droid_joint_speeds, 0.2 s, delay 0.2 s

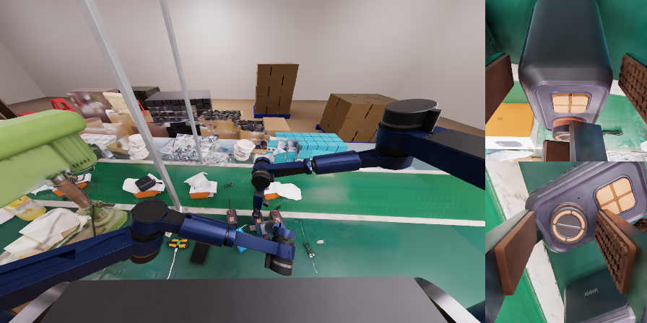R joints -4 80 -75 -90 -72 6, 415 -80 109, 0 -1 -100, -96 28 0, 39. L joints 14 127 -44 -45 81 66, 366 -91 75, 50 9 -86, -18 98 0, 66. Torso joints 119. Base. Camera 19 1 760, 79 -1 -62, -1 -100 0

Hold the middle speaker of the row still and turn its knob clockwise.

[0.00, 0.00, 0.01, 0.00, 0.00, 0.00, 0.67, 0.00, 0.00, 0.00, 0.00, 0.00, 0.00, 0.33, 0.000, 0.000, 0.000, 0.00]
